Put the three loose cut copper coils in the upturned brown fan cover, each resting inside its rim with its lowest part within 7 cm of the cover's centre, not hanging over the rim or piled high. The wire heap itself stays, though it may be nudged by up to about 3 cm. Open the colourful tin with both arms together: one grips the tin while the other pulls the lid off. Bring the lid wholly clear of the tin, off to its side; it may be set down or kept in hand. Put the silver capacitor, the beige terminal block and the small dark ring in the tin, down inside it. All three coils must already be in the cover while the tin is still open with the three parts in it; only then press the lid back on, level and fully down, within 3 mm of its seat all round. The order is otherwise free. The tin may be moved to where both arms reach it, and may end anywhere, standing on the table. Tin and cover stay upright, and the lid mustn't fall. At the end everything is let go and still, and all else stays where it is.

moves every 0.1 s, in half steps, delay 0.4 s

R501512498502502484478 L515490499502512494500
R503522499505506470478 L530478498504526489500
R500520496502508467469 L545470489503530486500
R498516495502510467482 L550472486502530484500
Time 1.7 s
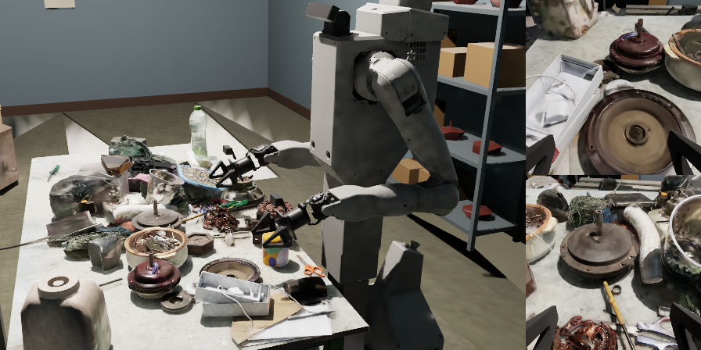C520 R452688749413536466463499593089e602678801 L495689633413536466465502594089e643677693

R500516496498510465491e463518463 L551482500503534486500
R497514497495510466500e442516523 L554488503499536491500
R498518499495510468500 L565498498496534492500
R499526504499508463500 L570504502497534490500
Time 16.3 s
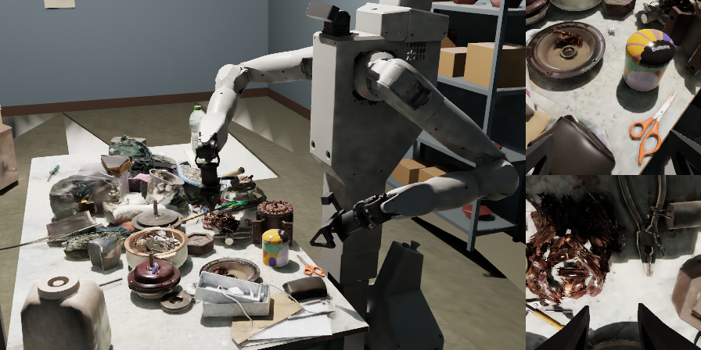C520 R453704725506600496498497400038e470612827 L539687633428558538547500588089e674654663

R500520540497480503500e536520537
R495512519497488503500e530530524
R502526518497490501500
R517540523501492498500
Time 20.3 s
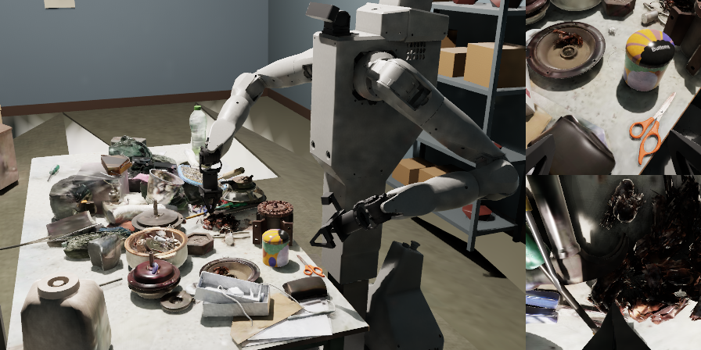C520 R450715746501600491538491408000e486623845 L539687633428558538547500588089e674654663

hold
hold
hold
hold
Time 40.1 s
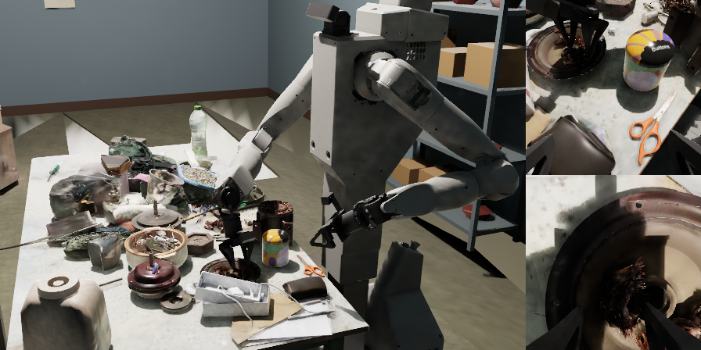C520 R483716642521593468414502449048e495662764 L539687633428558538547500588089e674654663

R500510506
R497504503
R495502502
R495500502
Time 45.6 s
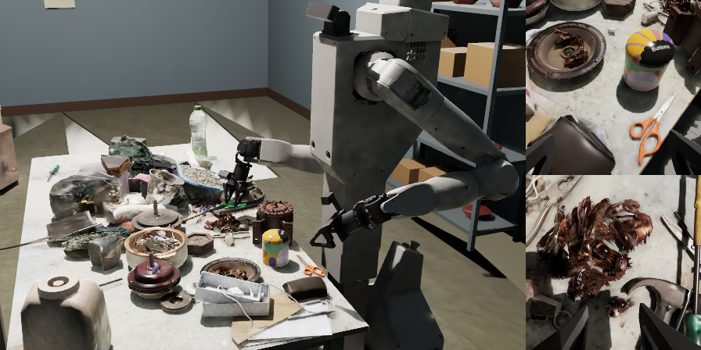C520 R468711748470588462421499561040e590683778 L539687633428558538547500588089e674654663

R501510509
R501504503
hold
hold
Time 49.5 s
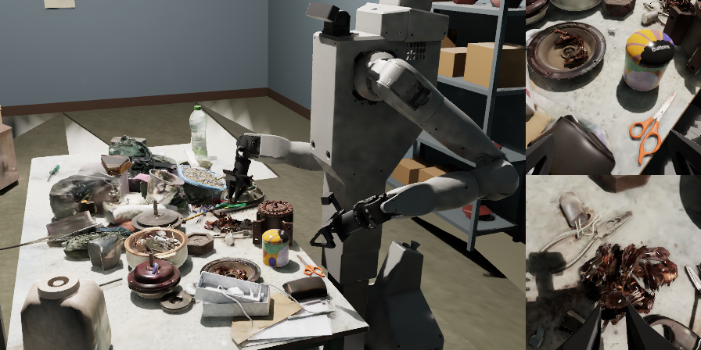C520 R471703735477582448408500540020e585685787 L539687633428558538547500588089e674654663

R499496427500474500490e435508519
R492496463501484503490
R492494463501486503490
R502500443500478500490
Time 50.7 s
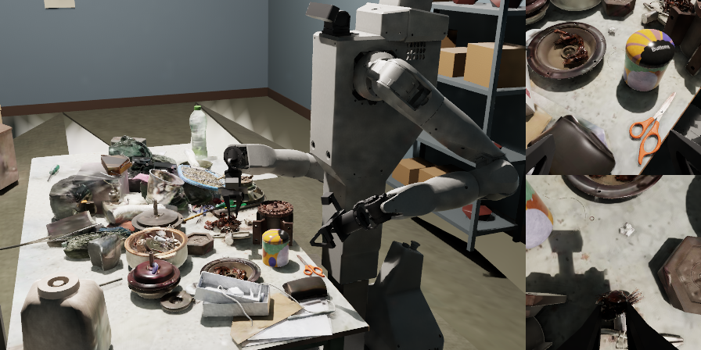C520 R473703698503579438400500496019e561688786 L539687633428558538547500588089e674654663

R500500430502472501490
R488492457499486502490
R491488454499486502490
R504496437500478500490e432486481
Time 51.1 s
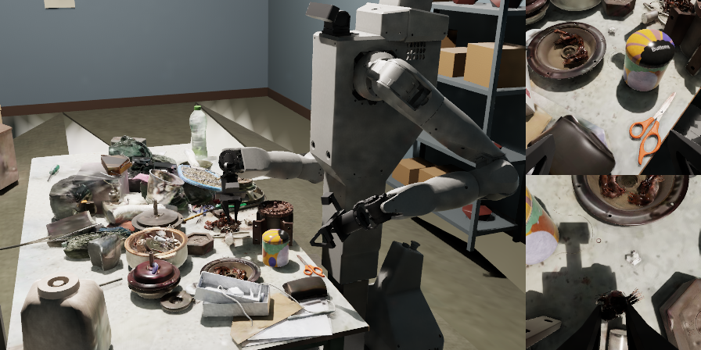C520 R475703686512579439402500481019e552687783 L539687633428558538547500588089e674654663

R506498421502472501490e418480474
R489488426502474505490
R480488433504478506490
R495488426505476504490e426468451
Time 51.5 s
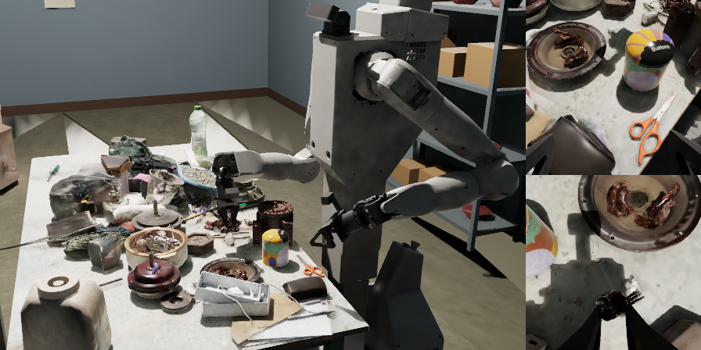C520 R475703676520579442405501468019e541685778 L539687633428558538547500588089e674654663

R507490417503472503490e425464449
R499490421502474505490
R485486426504478506490
R494492423504482506490e444458439
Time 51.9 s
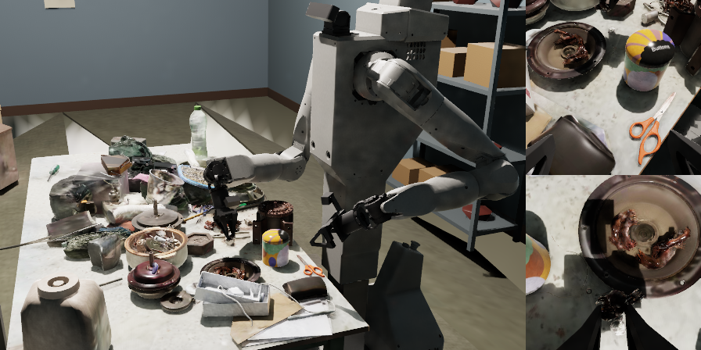C520 R475704662528581449412500452019e527681771 L539687633428558538547500588089e674654663

R505498417504486506490e449458441
R499502421502490505490
R494522436503494503490
R502544448
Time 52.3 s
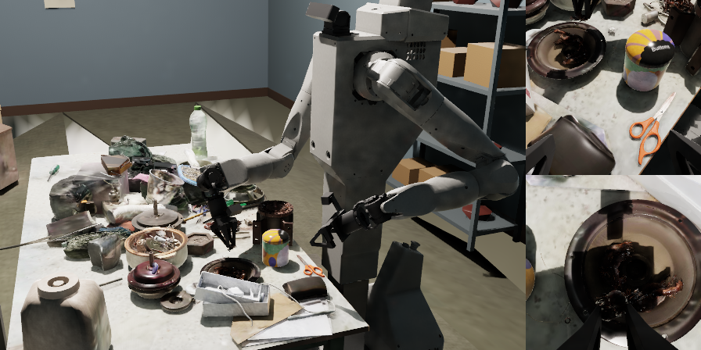C520 R475704648534584458422500438019e516674760 L539687633428558538547500588089e674654663

R508550460501498503490e492482469
R509558476e491488484
R499558487
R486544493
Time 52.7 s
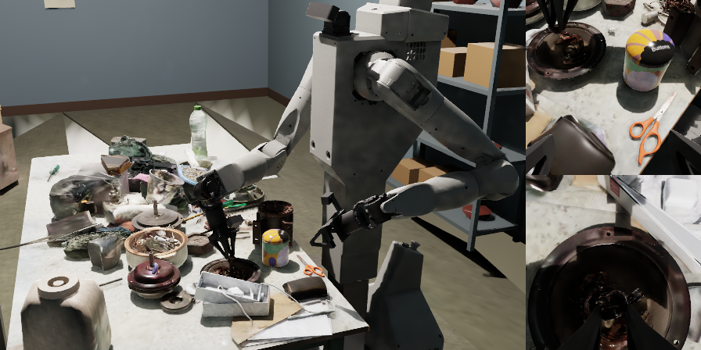C520 R475708634534586462426500433019e510668749 L539687633428558538547500588089e674654663

R500532494
R505512491500500500514
R506504496500500500513e494496500
R503502497500500500510e492496504
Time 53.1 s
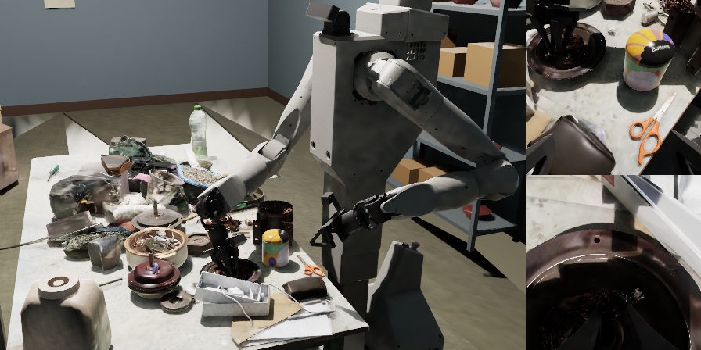C520 R476720630534586463426500432019e510666745 L539687633428558538547500588089e674654663

hold
R495500502
R497500503
R496468505
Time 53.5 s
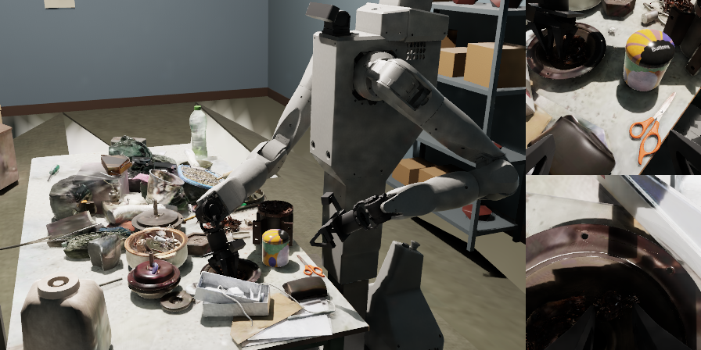C520 R476722628533586462426499432030e510665744 L539687633428558538547500588089e674654663

R497436509
R495410509
R493398506
R495436502e469486514
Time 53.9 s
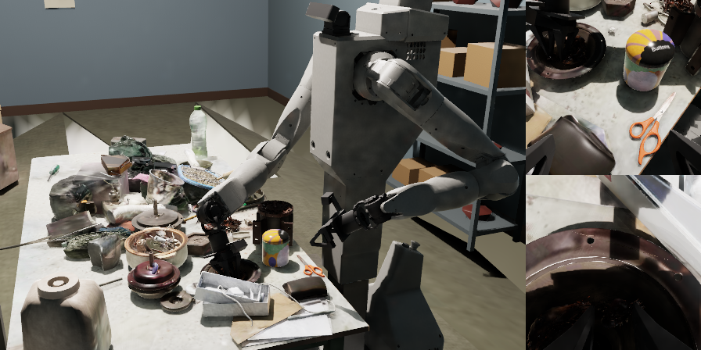C520 R477722629534586463426500433030e509665744 L539687633428558538547500588089e674654663

R494476500e480490508
R492502504
R500508504
R503504503
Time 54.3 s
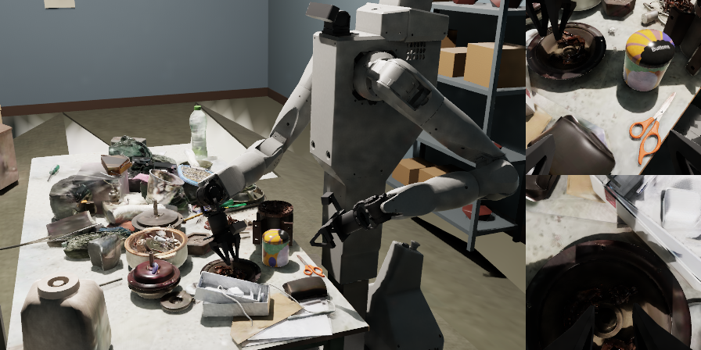C520 R477706630534586463426500433030e506665747 L539687633428558538547500588089e674654663

hold
hold
hold
hold
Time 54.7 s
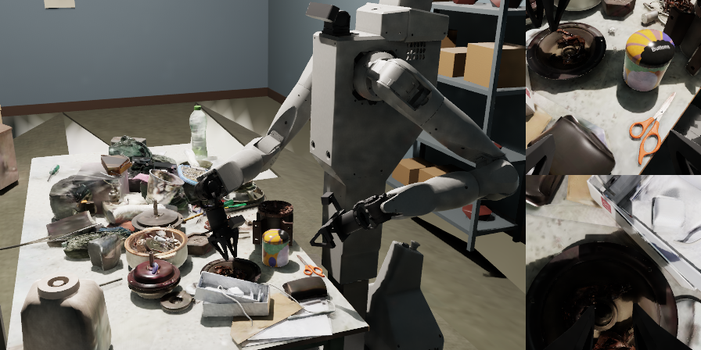C520 R476704630534586462426499433030e504664749 L539687633428558538547500588089e674654663

R507502528493490491500
R513502556485478484500
R514506578482476479540 Le484522526
R507510584484478479540 Le479528535
R513508581483476477540e487508565 L496496499
R517502575484474475526e480500561
R508500571489476479514 L492510523501496498500e485520541
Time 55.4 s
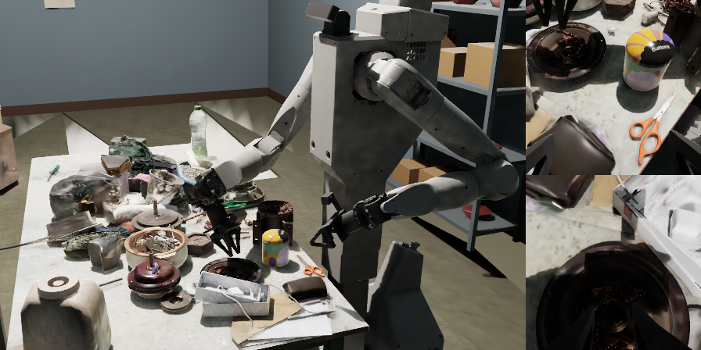C520 R479703636544580460434499425037e504666754 L539687634428558538547500588089e674654663

R501496562488480481500 L482522549501492498500e479528569
R505498544490484486500 L477518557504492501500
R511504540493486485500e475486533 L477516557503492503500
R516504544492484482500e468482539 L478520549497490501500
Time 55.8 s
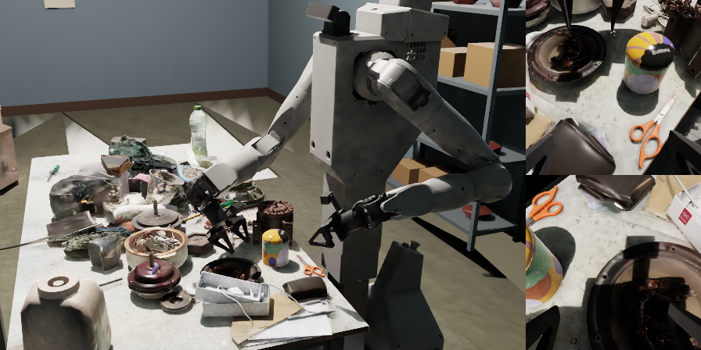C520 R482705652564566461448501415087e502668766 L538688634428558537546501589089e671658669

R500502553493484485500 L476524564500490500500e485512575
R499502549494488487500 L474524569503490499500e478514582
R520510537495488485500e484490526 L470524559502488501500
R535516532495486485500e482488525 L469522555502490501500
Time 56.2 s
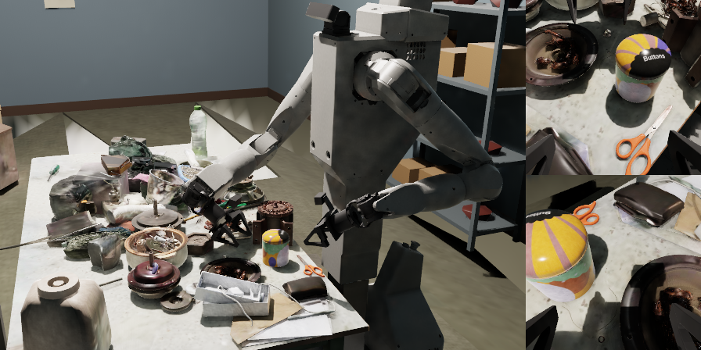C520 R486704661577554466460500409089e500667772 L534692644426558533541501591089e668662680

R515512523498490493500 L482512532
R506510507 L479512516
R518512496e482486515 L475516510e475516516
R526516493e477482515 L472516513e471520515
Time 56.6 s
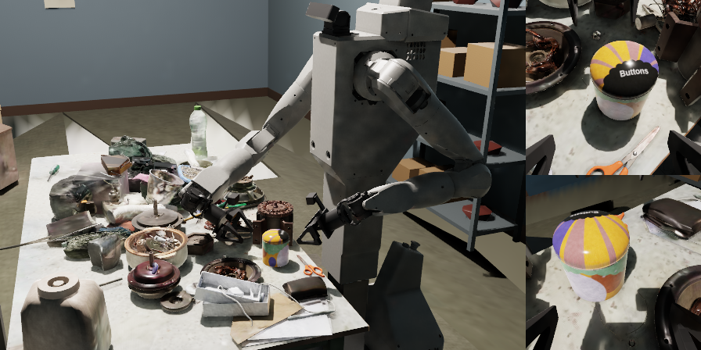C520 R489706670585544472469500405089e497666777 L528698658424558529536500593089e665664693

R518512498 L475514510
R504502495 L482512508
R506504496e482484508 L486510508
R512506496e478482509 L487508506
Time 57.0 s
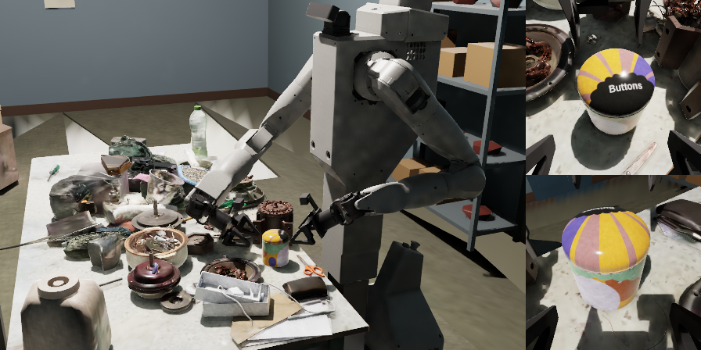C520 R494710672587542474471501404089e496665779 L524700662423558528534500594089e662665696

R504504500 L489510507
R500500496 L488510504
R507502494 L488508504
R506500496e482484504 L492506504
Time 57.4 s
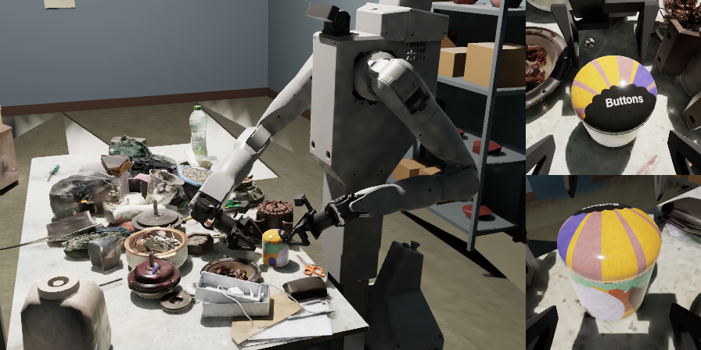C520 R497713672587542475472501404089e494663781 L520702664423558528535500594089e659668698

R503498497e482484504 L497502501
R494494500
R487490495
R494494498
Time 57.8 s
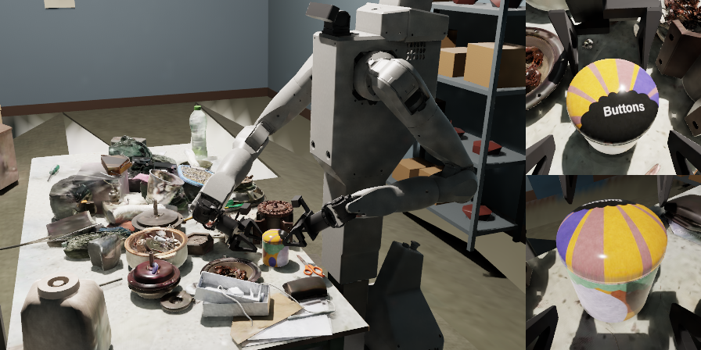C520 R498714671587542474471501404089e492662781 L518703665423558528534500594089e657669698

R499496497
hold
hold
R515498493 L483504506
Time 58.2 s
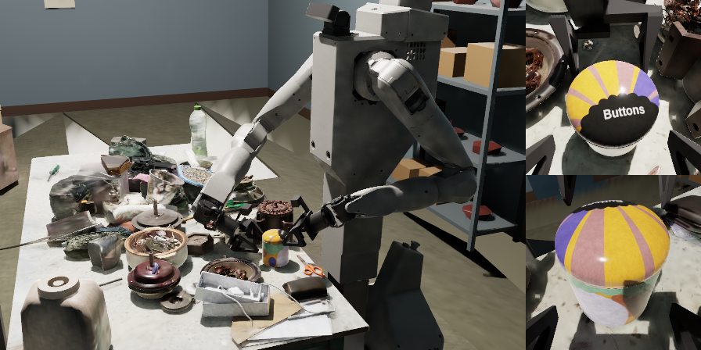C520 R499714671587542474471501404089e490660782 L518703665423558528534500594089e657669698

R531500490 L463504514
R539498487 L451500518
R545502489 L448496515
R537504492e496496505 L460498509
R526502493e490492503 L469500508
R508496495499500502460 L483498505499500502460e492506488
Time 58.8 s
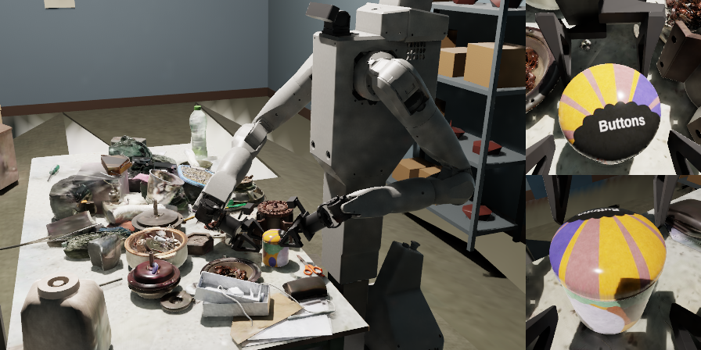C520 R501713670587542473471500404089e491660782 L514705667424559528534499594089e654671698

R493490495497502501460 L494500500499500502460e500502489
R496492499498500499460 L500502496500500500460
R499494497498500499460 L501502498500500500460
R499494497500500500460 L501504496500500500460
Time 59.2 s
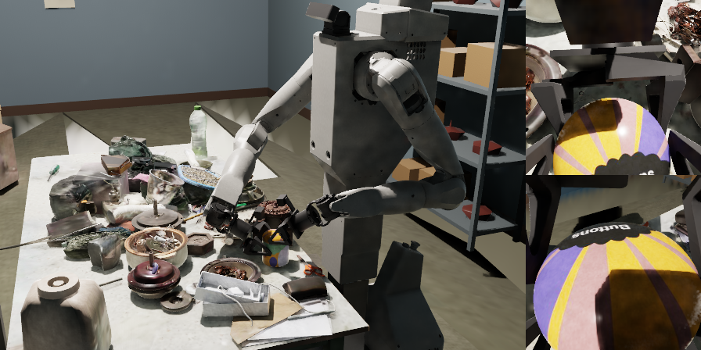C520 R509716669587542474471501404087e491661782 L507704669423558528534500594088e648674697

R499500497 L503480499
R499504497 L501456496
R499506497 L510438491
R496512500 L515426488499504502490
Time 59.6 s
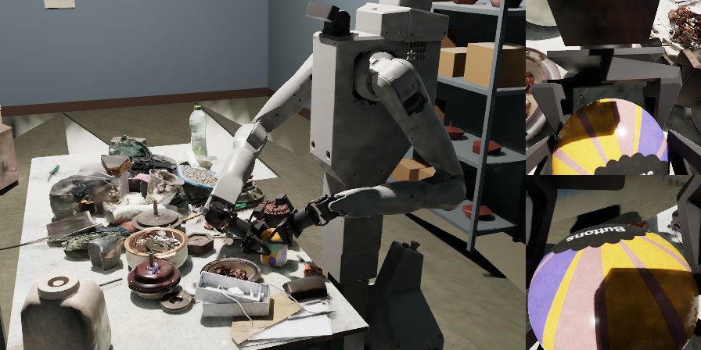C520 R508715669587543474471500404084e491661782 L506704670423557528534500594087e648674697

R490514505 L534436478499508504490e531488462
R486510508 L551460466499510504490
R496496500 L568496459498510499490
R499496497e487488501 L549500477499506497490
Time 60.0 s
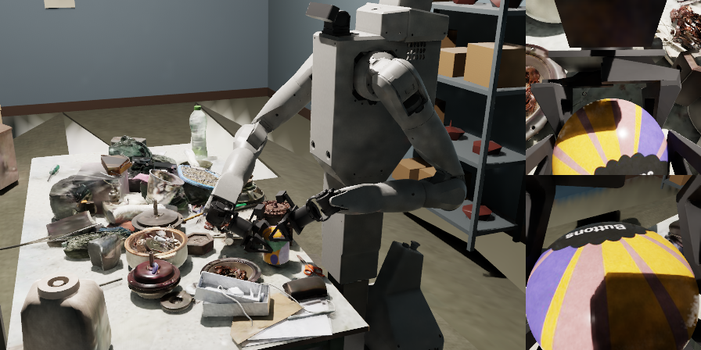C520 R510713667588540474472498404084e491661782 L507699668424559527533499594087e649674695

R501494498e485486501 L542494479501508498490
R496492499 L546486468502510501490
R494490500 L556486446497508501490
R496494499 L541496470498506499490
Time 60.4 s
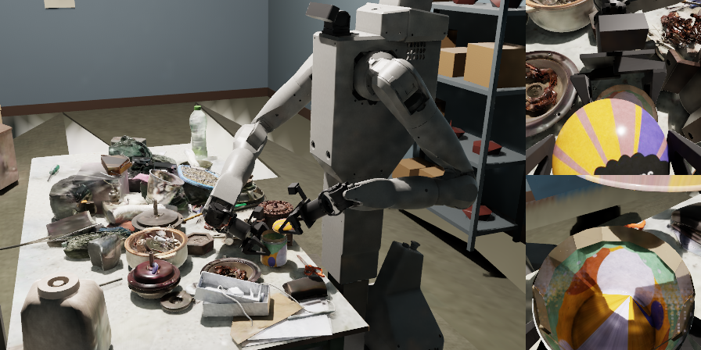C520 R508715668587542474471500404084e491661782 L517692661424558530537500593087e656671689

R499494497 L540498478500508500490
R499494497 L547492466502512501490
R497496497 L552492447498510499490e517486483
R497496497 L537500463498506499490e508494496
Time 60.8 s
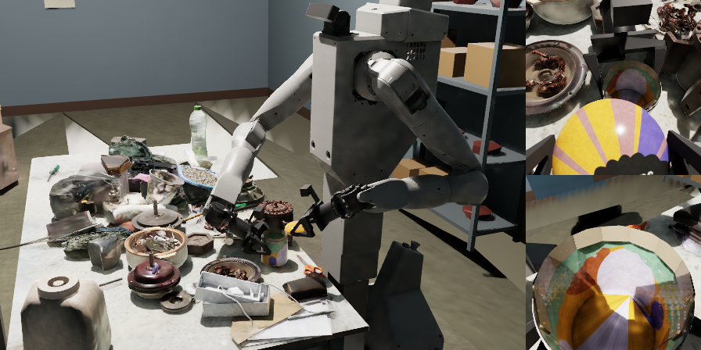C520 R508715669587542474471501404084e489659782 L526690653426558534541500591087e662667685

R497496497 L527498480502504501490
R497496497e489490500 L527496484502506501490
R497496497e487488500 L527498472
R493494495 L523498479500506500490e493506508
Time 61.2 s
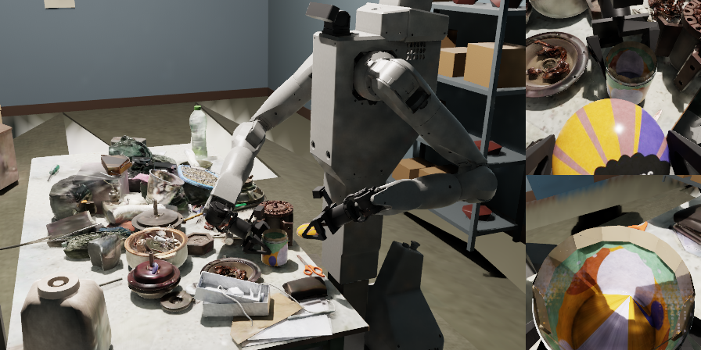C520 R509715669587542474472500404084e489659782 L534688646428558538547501588087e666664681

R495494496 L517498487e486512516
R497494497 L509498486
R499494497 L508496490
R499496497 L510496489500504500490
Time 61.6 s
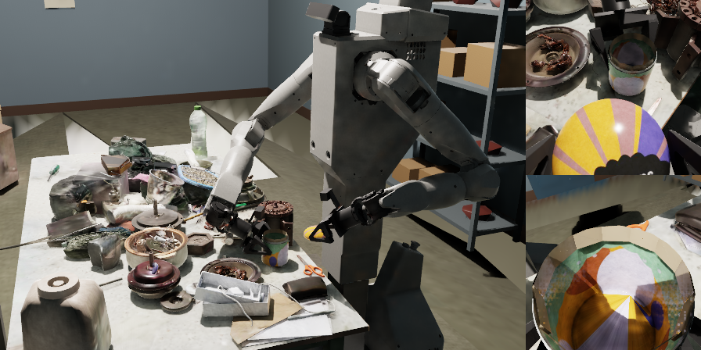C520 R509715669587543475472501404084e488658782 L540688642429558541550500587087e667663681

R499496497 L513496488e485512512
R500496496 L510496489e480516518
R500496496 L502496490
R500496496
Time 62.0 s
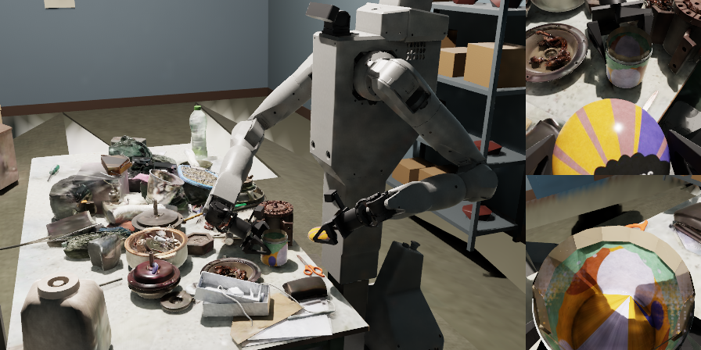C520 R508715669587543475472501404084e488658782 L542688640430558542551500586087e666664683

R499494497
R500494496
R500496496
R500494496
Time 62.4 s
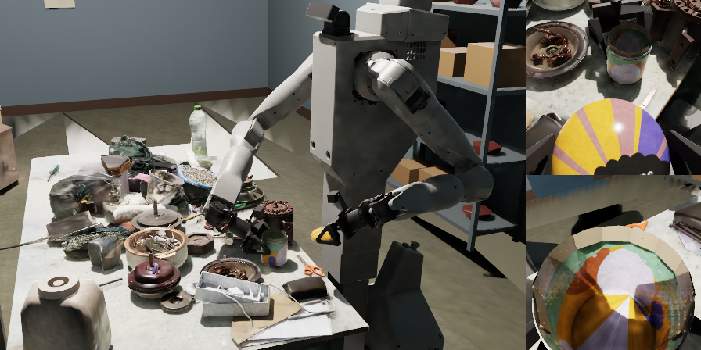C520 R508715669587543475472501404084e488658782 L544687638430558543552499586087e664665685

R500496496
R499496497
R500494496
R500496496
R500496496
R500494496
R500494496
R500496496
R500496496
R500496496
R500494496
R499496497
hold
R499496497
R499496497
R499496497
R499498497
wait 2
R499496497
R501496498498500499514
R499498497498500499507
R499498497500500500506
hold
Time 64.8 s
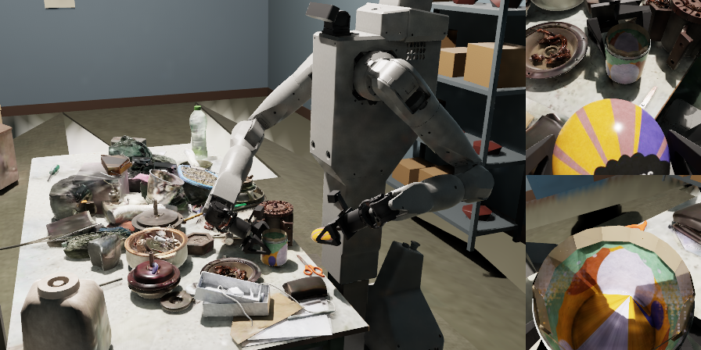C520 R508715669587543474471501404084e487658782 L544687638430557543552499585087e664665685

hold
hold
hold
R473494509
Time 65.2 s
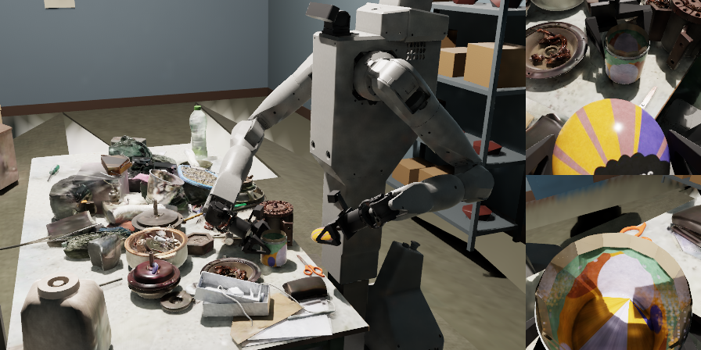C520 R508714669587542474471500404089e487657782 L544687638430557543552499585087e664665685

R447486517
R430474521499506502500
R424468527502512507500
R451480524502508505500
R469478525504516508490
R478466524506528513490
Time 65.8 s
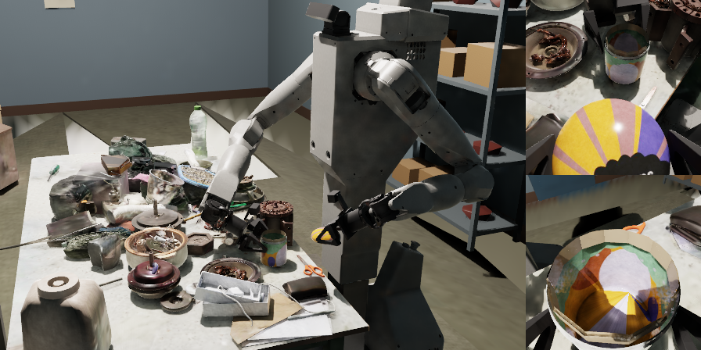C520 R503712670587542474471500404089e486656783 L544687638430557543552499585087e664665685

R480466537507530515463
R468480546509532516469
R467490543512534515475
R475494544512532513493
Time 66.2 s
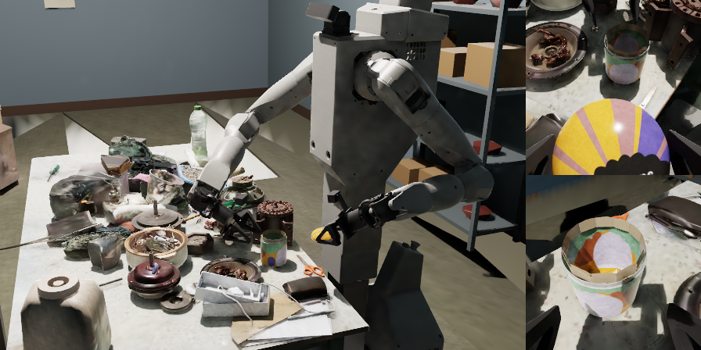C520 R493706673581547465461500408082e482652791 L544687638430557543552499585087e664665685

R478496543512532513500
R477500540512532513500
R473504543513532511500
R473504543515532512500
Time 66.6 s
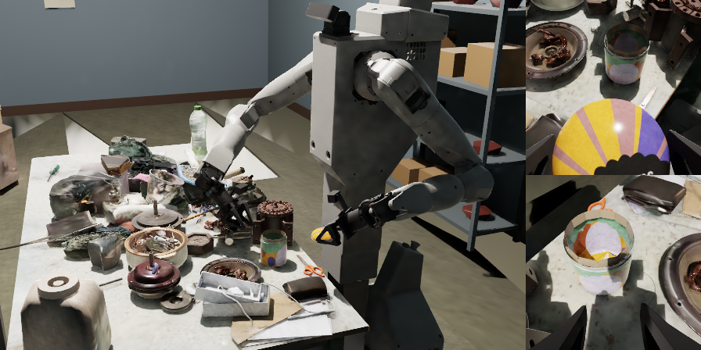C520 R487701679565558451440500420041e482647808 L544687638430557543552499585087e664665685

R473508543516532510500
R474508542514532509500
R475512540516532508500
R478516541517532506500
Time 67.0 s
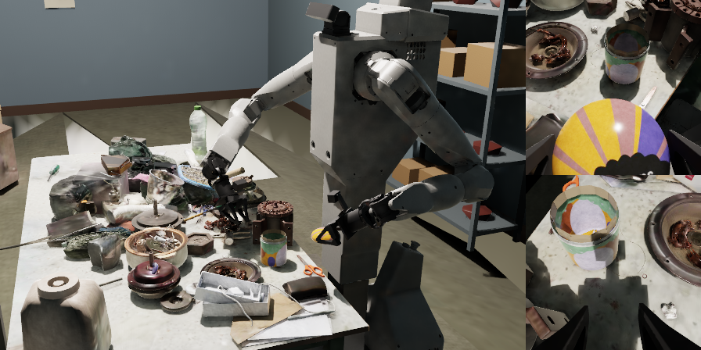C520 R482700686547568443423500437039e484644820 L544687638430557543552499585087e664665685

R482520536515532506500
R483526534516532504500
R488534532516530502500
R493534525515526501500
